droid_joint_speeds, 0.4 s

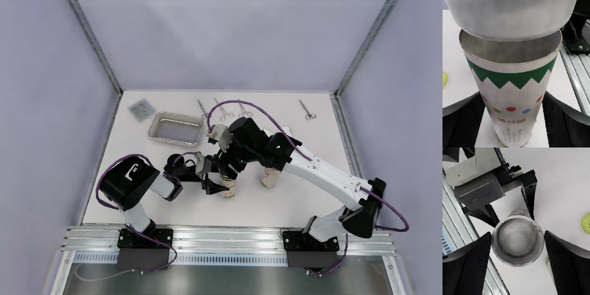R joints 55 83 84 -48 -7 -7, 199 10 246, 27 63 -73, 91 -42 -2, 65. L joints -34 98 20 79 59 0, 195 7 126, -3 -100 0, -100 3 1, 64. Camera -171 16 963, 52 1 -86, 1 -100 -1

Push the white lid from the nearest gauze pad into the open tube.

[0.00, -0.01, -0.03, 0.03, 0.00, 0.00, 0.29, 0.00, 0.00, 0.00, 0.01, 0.00, 0.00, 0.40]
